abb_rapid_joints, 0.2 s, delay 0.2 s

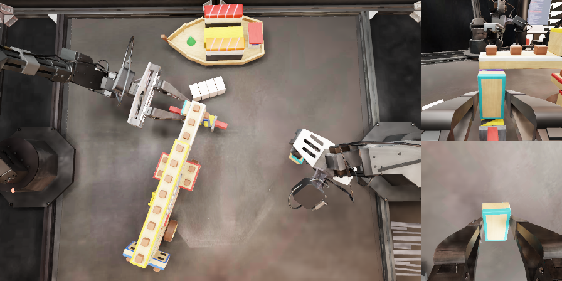R joints 4 -14 50 -12 43 -44, 17 -204 63, 12 19 -98, 55 80 22, 30. L joints 47 25 47 69 -80 -15, 126 78 94, -34 -94 -1, -94 34 -1, 30. Camera -29 15 697, 13 0 -99, -1 -100 0
T_ROB_R: MoveAbsJ [4.2,-13.7,50.3,-12.4,43.3,-44.0], vmax, fine, tool0;
T_ROB_R: g_MoveTo 30.5;
T_ROB_L: MoveAbsJ [46.7,25.0,47.4,69.2,-80.5,-14.8], vmax, fine, tool0;
T_ROB_L: g_MoveTo 30.5;

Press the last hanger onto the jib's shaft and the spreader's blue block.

T_ROB_R: MoveAbsJ [-1.7,-17.9,54.2,-7.0,29.6,-39.2], vmax, fine, tool0;
T_ROB_R: g_MoveTo 0.0;
T_ROB_L: g_MoveTo 0.0;
